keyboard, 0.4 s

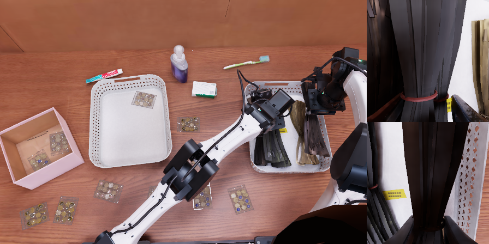R 415 778 404, 0 100 8, 100 1 -4, 22. L 302 856 405, 43 83 36, 89 -46 0, 41. Camera 896, 0 91 42, 100 0 0

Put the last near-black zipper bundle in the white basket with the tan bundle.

R> x22 L> a4 r20 s6 l1
